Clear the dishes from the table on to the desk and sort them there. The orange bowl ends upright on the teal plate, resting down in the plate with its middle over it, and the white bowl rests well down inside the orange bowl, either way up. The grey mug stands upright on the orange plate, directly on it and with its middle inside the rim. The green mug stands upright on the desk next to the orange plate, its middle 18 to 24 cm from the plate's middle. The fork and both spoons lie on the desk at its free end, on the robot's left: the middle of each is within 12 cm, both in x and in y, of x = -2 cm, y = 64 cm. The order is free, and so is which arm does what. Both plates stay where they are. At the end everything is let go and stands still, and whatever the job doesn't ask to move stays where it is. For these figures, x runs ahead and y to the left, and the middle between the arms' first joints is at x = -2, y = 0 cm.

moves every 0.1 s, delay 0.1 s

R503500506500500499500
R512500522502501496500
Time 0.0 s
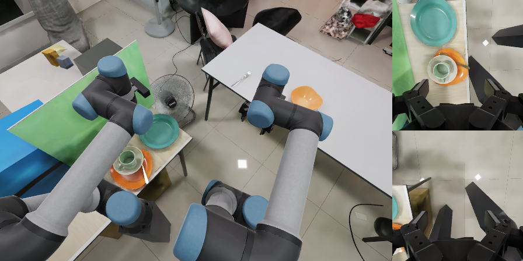C560 R557697369497600496573500432085 L435693374500600498571498429085

R525501546504502492500
R538504575506504487500
R549508603509506483500
R556515628512508479500
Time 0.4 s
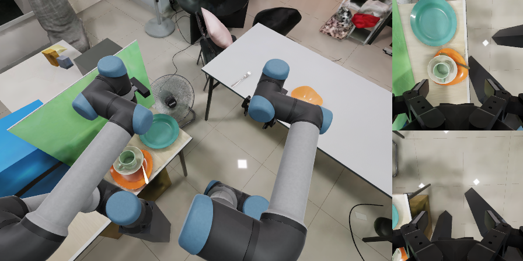C560 R562697378503600499572497430085 L435693374500600498571498429085

R544514605510507483500
R544520616512508482500
R541528623514509482500
R531524598512507486500
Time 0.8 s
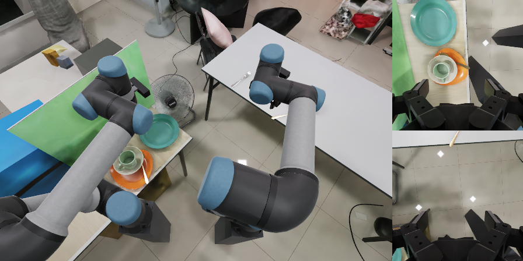C560 R575700406519598507567492426085 L435693374500600498571498429085

R529531606514508485500
R525537605515508485500
R521541604516509485500
R517541594515508487500
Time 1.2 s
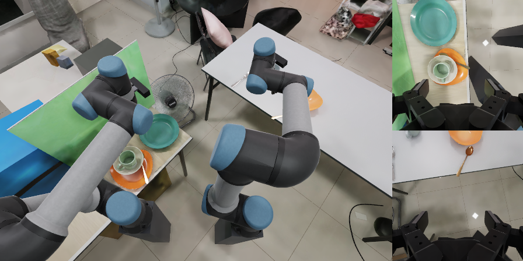C560 R584706432533593516560493421085 L435693374500600498571498429085

R511535572512507490500
R506525548508504494500
R503516527504503496500
R501509514
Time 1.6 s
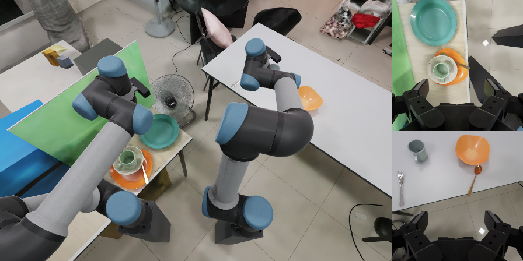C560 R588715450542588523555496417085 L435693374500600498571498429085

R500505506
R499503503
R499503501
R499503501
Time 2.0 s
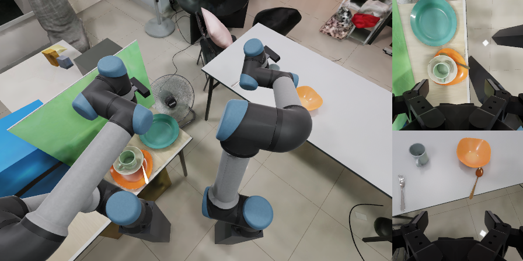C560 R589716453544587524554496416085 L435693374500600498571498429085

R499503500
R499502500
R499502500
R499502500
R499502500
R499502500
R499502500
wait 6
R504502502501501501500
R513509508504506502500
R527520517509513505500
R545533527514521508500
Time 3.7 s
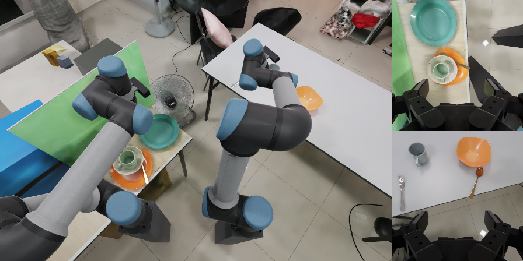C560 R590718454544587524552497415085 L435693374500600498571498429085

R564547535520530511500
R582560540525537513500
R597572541529543515500
R579559531523535512500
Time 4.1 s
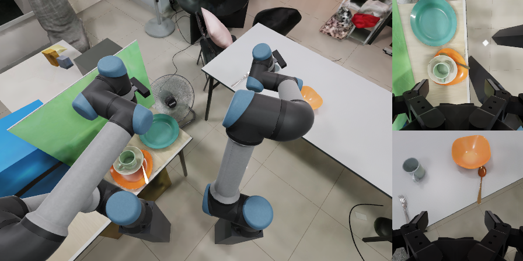C560 R605730462543586528528516405085 L435693374500600498571498429085

R588565527525537514500
R595571521527540515500
R606581516530544516500
R586565510524535513500
